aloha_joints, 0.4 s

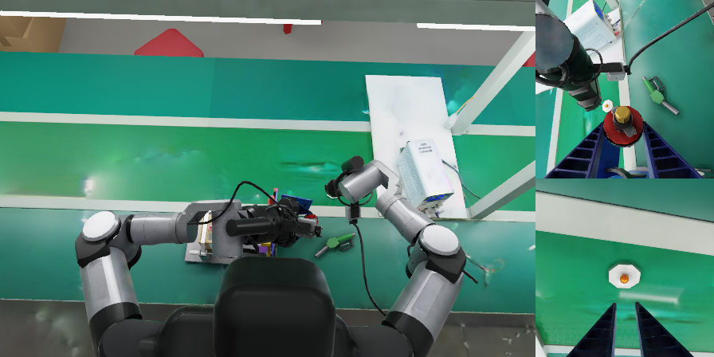R joints -66 -51 69 -68 -71 53 115, 524 -245 66, 25 5 -97, -20 98 0, 22. L joints -66 42 -56 -123 51 56 100, 340 -125 271, 26 -73 -63, -90 6 -44, 41. Camera 30 -11 1227, 41 0 -91, 3 -100 1
[-1.145, 0.731, -0.979, -2.152, 0.895, 0.983, 1.740, 0.40, -1.145, -0.888, 1.199, -1.192, -1.232, 0.919, 2.005, 0.21]

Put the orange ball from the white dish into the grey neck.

[-1.145, 0.731, -0.979, -2.152, 0.895, 0.983, 1.740, 0.00, -1.125, -0.806, 1.207, -1.057, -1.236, 0.864, 1.945, 0.20]
